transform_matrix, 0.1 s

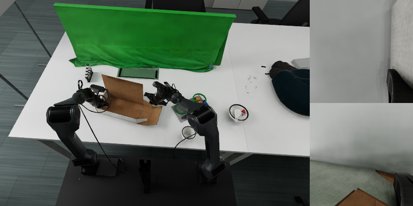R 384 21 49, 25 39 -89, -17 -88 -44, 0. L 353 333 24, 29 -6 -96, -21 -98 0, 8. Camera -167 -20 934, 52 2 -85, 7 -100 2
right matrix: 0.952 -0.175 0.251 0.384 -0.265 -0.882 0.390 0.021 0.153 -0.438 -0.886 0.049; gripper: 0.000
left matrix: 0.934 -0.212 0.288 0.353 -0.204 -0.977 -0.059 0.333 0.294 -0.003 -0.956 0.024; gripper: 0.008

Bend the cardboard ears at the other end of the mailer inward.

right matrix: 0.950 -0.177 0.257 0.359 -0.271 -0.878 0.395 0.036 0.156 -0.444 -0.882 0.054
left matrix: 0.934 -0.213 0.288 0.353 -0.204 -0.977 -0.059 0.332 0.294 -0.003 -0.956 0.024; gripper: 0.000
